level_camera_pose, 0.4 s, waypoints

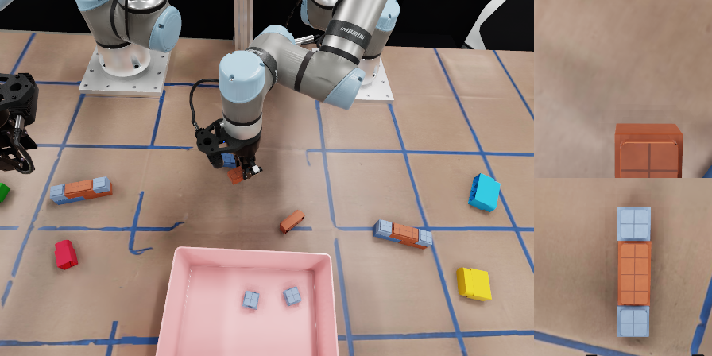R -446 534 336, 0 100 0, 26 0 -97, 50. L -18 656 395, 1 100 0, -51 1 86, 32. Camera 714, 5 87 49, 100 -6 0
R388633334500600500526500403050 L495664349501600500449501586032

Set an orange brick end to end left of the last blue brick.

R389633334500600500525500403050 L503664358500600500490500599000
